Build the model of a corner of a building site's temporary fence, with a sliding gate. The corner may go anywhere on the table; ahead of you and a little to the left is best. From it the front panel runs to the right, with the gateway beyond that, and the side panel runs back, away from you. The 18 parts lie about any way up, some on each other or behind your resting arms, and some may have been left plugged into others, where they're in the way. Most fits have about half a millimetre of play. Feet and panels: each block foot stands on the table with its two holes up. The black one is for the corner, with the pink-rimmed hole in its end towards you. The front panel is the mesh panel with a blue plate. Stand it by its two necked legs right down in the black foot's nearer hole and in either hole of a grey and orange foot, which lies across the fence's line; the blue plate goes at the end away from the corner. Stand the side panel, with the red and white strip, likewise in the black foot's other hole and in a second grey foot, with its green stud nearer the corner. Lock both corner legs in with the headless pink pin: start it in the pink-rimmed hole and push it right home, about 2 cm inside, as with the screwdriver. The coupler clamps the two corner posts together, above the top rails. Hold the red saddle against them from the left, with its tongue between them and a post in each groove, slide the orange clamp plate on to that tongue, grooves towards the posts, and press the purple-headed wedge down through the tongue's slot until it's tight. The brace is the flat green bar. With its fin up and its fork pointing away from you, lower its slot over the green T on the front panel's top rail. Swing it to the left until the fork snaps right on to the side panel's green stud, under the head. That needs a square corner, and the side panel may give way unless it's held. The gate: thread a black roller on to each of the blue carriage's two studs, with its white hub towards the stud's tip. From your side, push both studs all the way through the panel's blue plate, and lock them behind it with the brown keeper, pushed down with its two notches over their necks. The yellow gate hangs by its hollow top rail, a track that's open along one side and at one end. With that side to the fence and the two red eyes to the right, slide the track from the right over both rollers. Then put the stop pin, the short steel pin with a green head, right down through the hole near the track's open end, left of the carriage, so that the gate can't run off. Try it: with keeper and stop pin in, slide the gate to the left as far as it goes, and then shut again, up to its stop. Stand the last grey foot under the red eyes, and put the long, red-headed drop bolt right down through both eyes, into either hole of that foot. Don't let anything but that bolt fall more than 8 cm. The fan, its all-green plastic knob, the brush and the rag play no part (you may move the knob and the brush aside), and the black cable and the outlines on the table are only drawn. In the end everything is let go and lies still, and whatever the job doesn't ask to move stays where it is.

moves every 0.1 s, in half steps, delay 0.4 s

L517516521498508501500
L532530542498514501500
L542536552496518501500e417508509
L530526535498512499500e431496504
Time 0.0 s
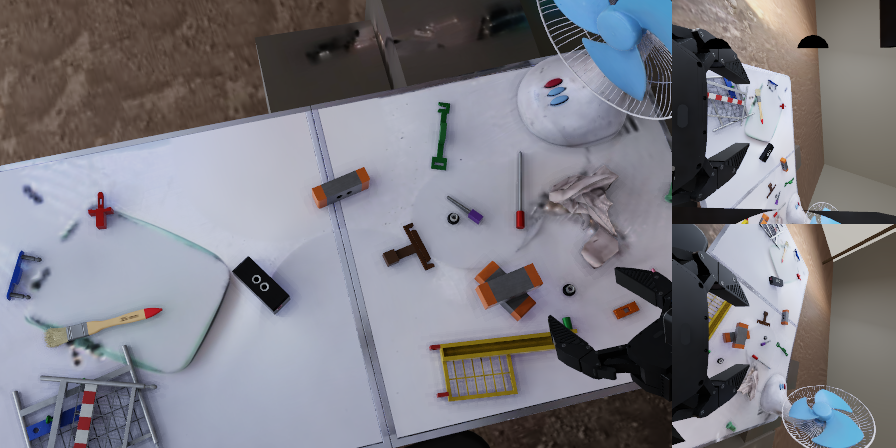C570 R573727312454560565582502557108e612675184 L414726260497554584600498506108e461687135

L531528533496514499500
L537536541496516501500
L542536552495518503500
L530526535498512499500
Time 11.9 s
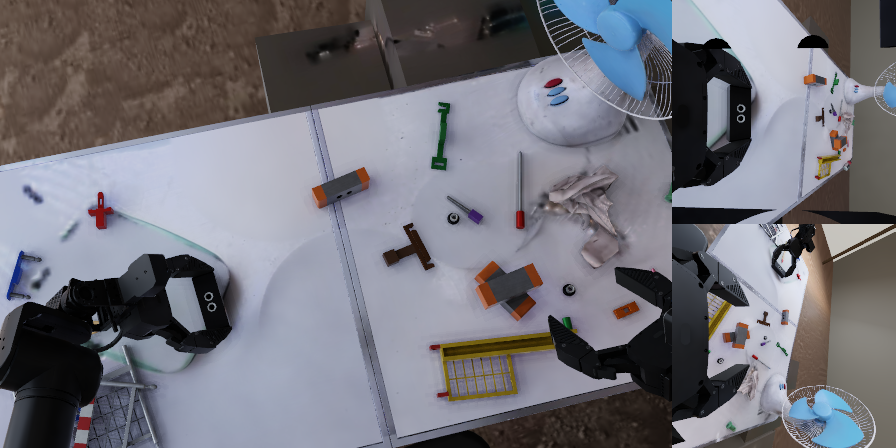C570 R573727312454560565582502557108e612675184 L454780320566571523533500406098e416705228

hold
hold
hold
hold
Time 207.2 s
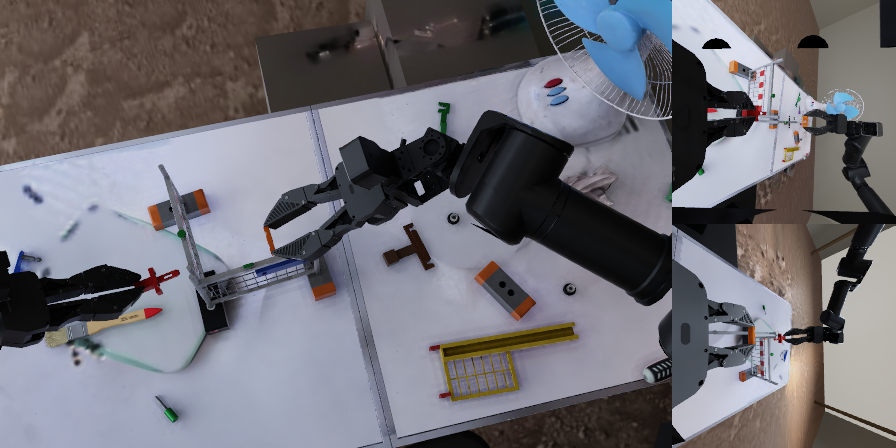C570 R475729328420554474469501595037e599690293 L429740315580551533539498408013e395685217

L506494493500508500490
L503498495
hold
hold
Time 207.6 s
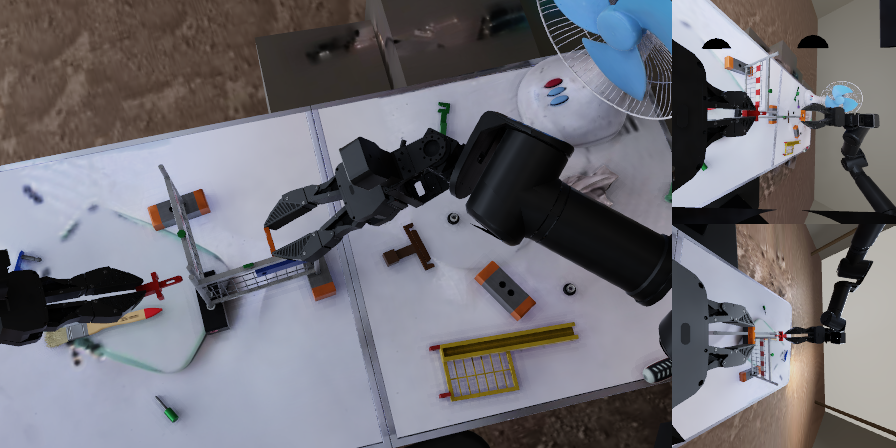C570 R475729328420554474469501595037e599690293 L430739314581551528533499406013e395686219

hold
hold
L507500504502498501490
L513502507
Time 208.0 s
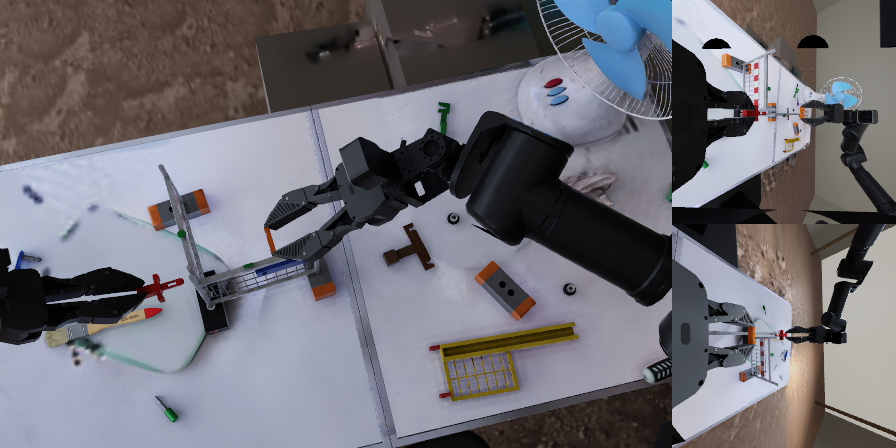C570 R475729328420554474469501595037e599690293 L430738313582551526531498405013e395685219

L513502506
L514502504
L515500504
L514500504
L514502504
L514500504
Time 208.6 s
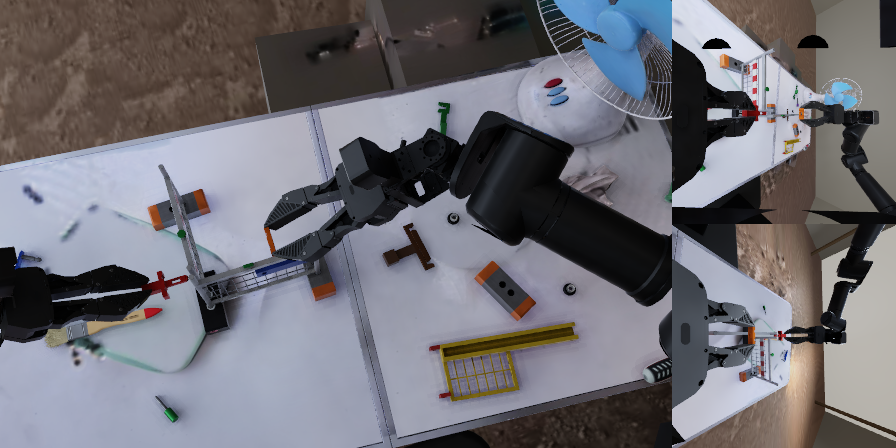C570 R475729328420554474469501595037e599690293 L432738314582551527531500405013e396686219

L517500505
L519500505
L519500505
L517500505
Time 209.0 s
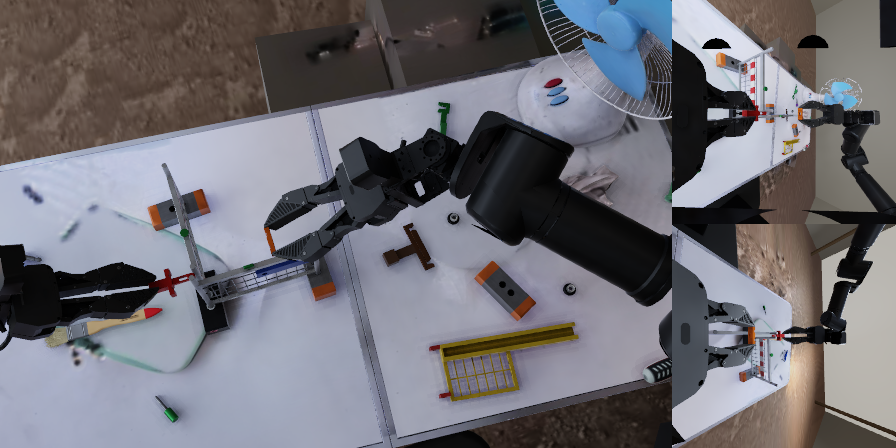C570 R475729328420554474469501595037e599690293 L435738315582551527531499405013e396686220

L514502504
L514500504
L514500504
L514500504
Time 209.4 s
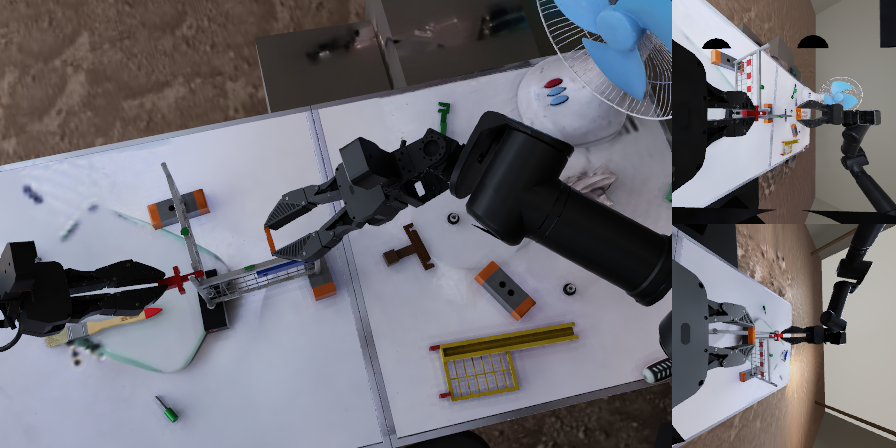C570 R475729328420554474469501595037e599690293 L438738316582551527531500405013e396686220

L510500503
L504500501
hold
hold
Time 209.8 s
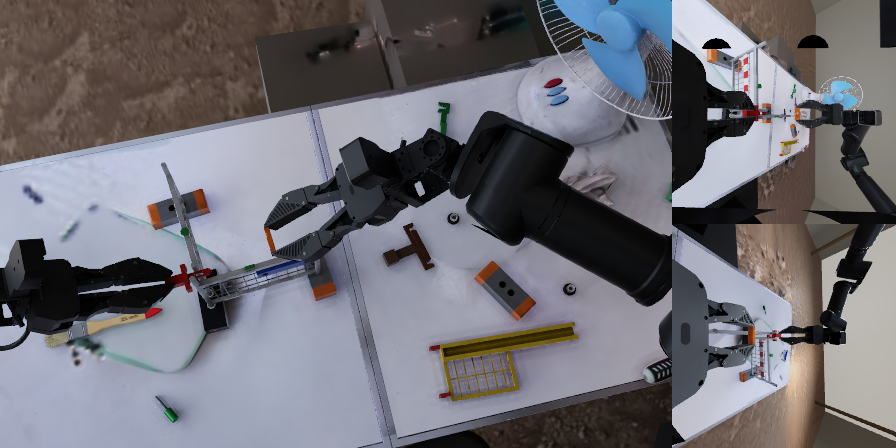C570 R475729328420554474469501595037e599690293 L440738317582551527531499405013e396686220

hold
R475516493
R452530485
R444534479
R463518490
R469514494
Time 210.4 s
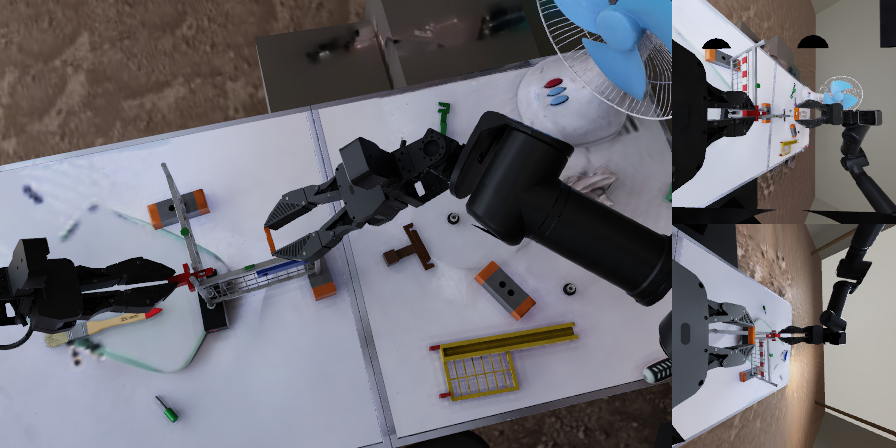C570 R474729328420554474470501595037e598690293 L441738317582551527531499405013e396686220

R470514496
R470514490
R474510495
R478506496
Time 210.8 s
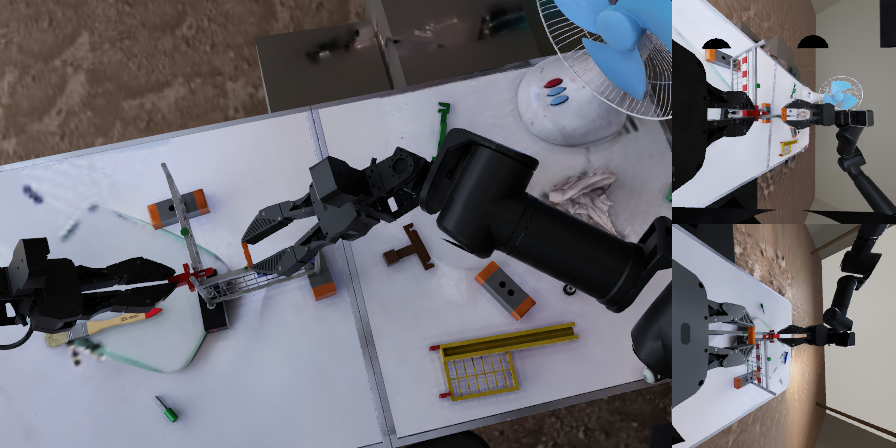C570 R466735325420554474470502595037e592694293 L441738317582551527531499405013e396686220

R484504498
R488504499
R487504501
R487502501
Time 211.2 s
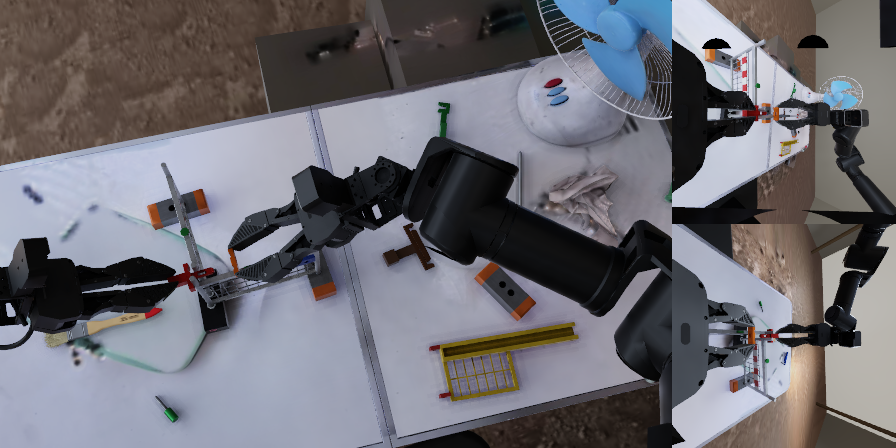C570 R461738323420554474470502595037e588696293 L441738317582551527531499405013e396686220

R488502499
R487502501
R492500500
R495498503
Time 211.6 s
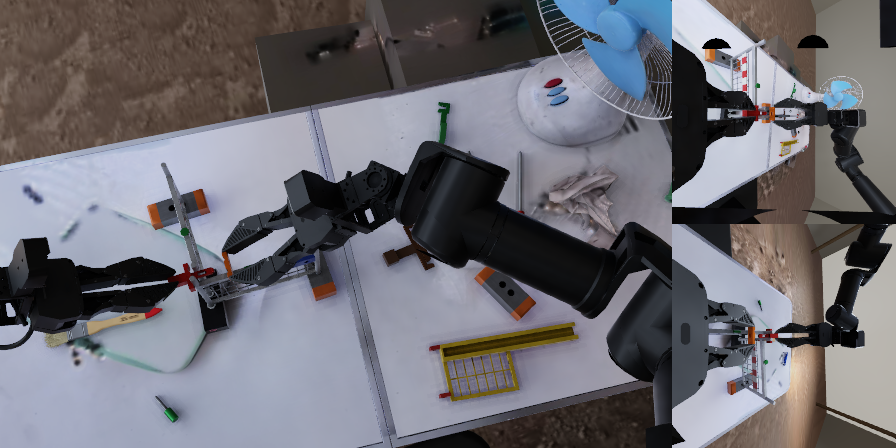C570 R459740322420554473469502595037e586696293 L441738317582551527531499405013e396686220

R497496503
R497496503
R498496501
R498496501
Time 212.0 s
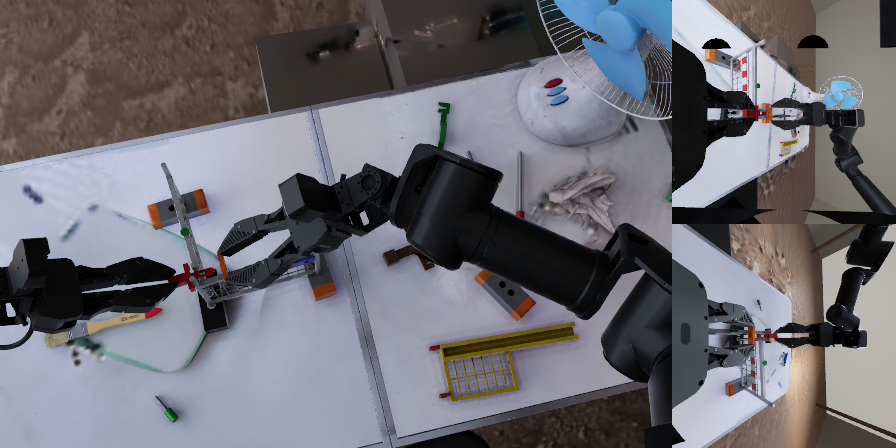C570 R458741322420554473469502595037e584697293 L441738317582551527531499405013e396686220

R498496501
R498496501
R498496501
R498496501
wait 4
R494498500502500501490
R488498499504500501490
R488498497
R491500496
R493500496
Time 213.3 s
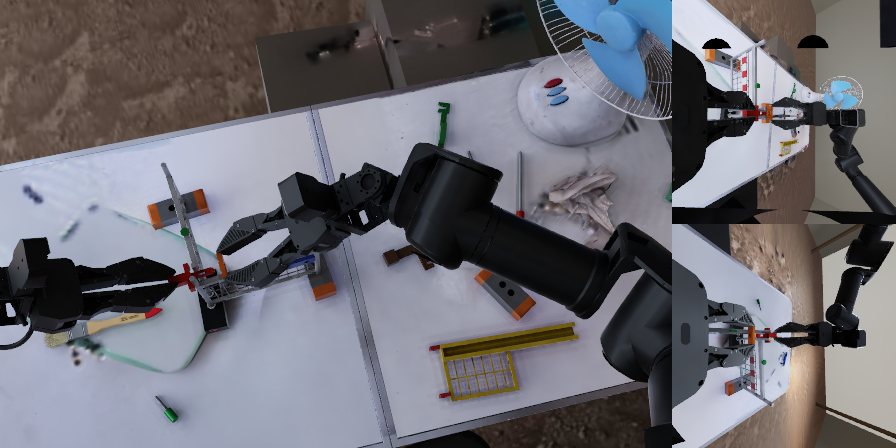C570 R457740322420554474470501595037e584697293 L441738317582551527531499405013e396686220

R493502496
R491502496
R489502495
R487500494
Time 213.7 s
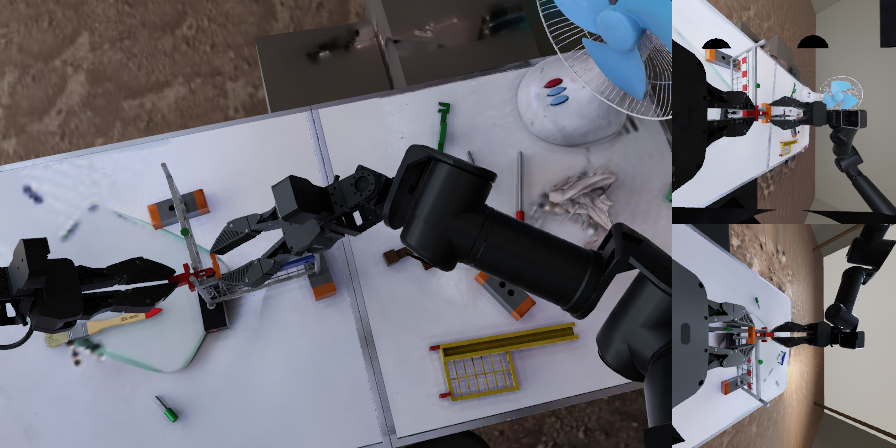C570 R455740322420554475469499595037e583697293 L441738317582551527531499405013e396686220

R487500493 L504498501
R489498493 L506496500
R491498494 L508496500
R491496494 L508496500
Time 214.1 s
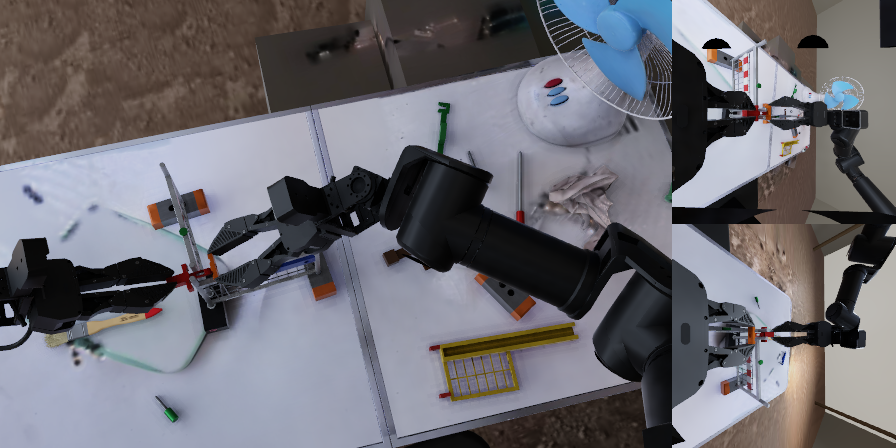C570 R454740322420555475470499595037e582697293 L440739317581552527532499405013e396686220

R492496492 L510496501
R494496492 L510494501
R494496492 L510496501
R494496492 L510496501
R494496492 L510494501
R494496492 L510494501
R494496492 L510496501
R494496492 L510496501
R494496492 L510496501
R494496492 L510494501
R499498496 L510494501
R503498497 L510496501
R507500498499498504490 L508496500
R504500499 L508496500
R506502500 L506496500
R510504503 L504498499
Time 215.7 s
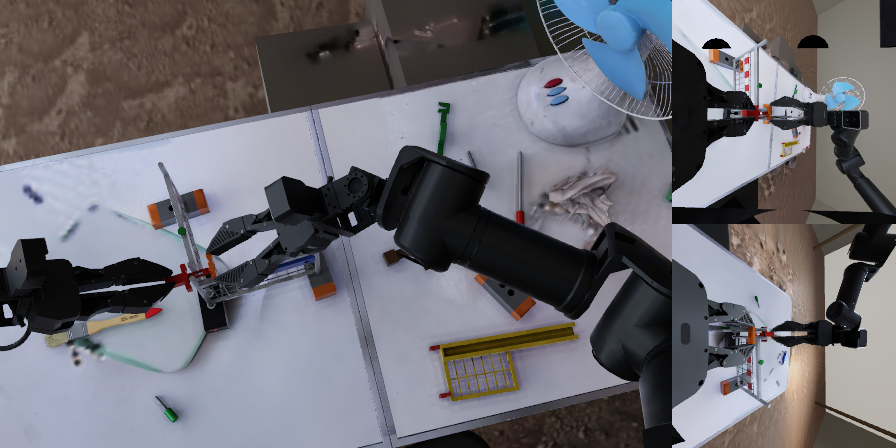C570 R454741322420555475470499595037e582697293 L440739317581552527532499405013e396686220

R512504503 L504498499
R511506505
R509506504
R506504502
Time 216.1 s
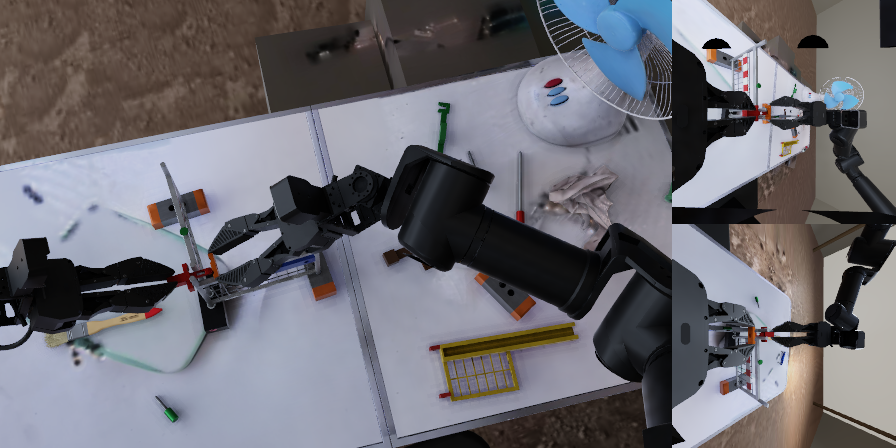C570 R455740322419553474469499595037e582697293 L440738317582551527532499405013e396686220

R504504501
R504504501
R504502501
R504502501
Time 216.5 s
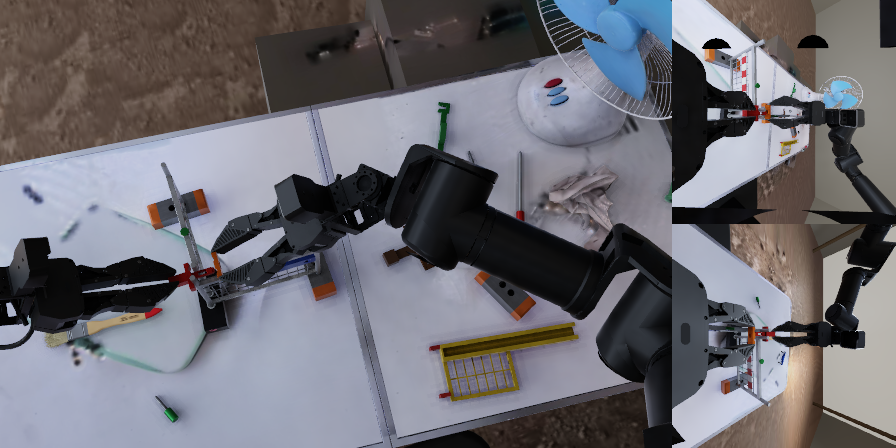C570 R456740323419553474469499595037e583697293 L441738317582551527531499405013e396686220

R504502501
R504504501
R504504501
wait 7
R499500496498500501490
R500500492497500503490
R496500493
R493500496
R490498497
R488498497
